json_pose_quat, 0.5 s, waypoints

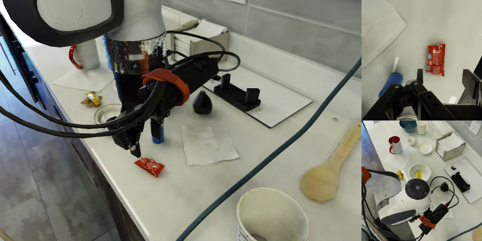R 322 -194 76, 0 0 -100, -100 8 0, 58. Camera 64 -426 406, 67 40 -63, 51 -86 -1
{"arm": {"position": [0.322, -0.194, 0.076], "rotation": [0.001, -0.678, 0.735, 0.001], "gripper": 0.058}}

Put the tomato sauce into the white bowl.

{"arm": {"position": [0.323, -0.195, 0.014], "rotation": [-0.001, -0.690, 0.724, 0.000]}}
